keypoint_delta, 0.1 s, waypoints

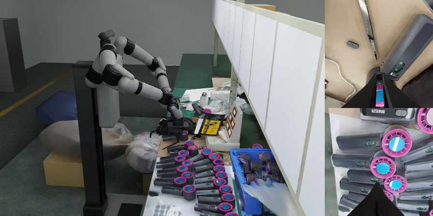R 80 718 1481, 0 100 -1, 100 0 6, 0. L 89 789 1737, 11 99 3, -55 3 83, 8. Camera 851, 0 34 94, 100 0 0

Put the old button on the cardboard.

R501500500497499499497500499 L519505478483501490491502513
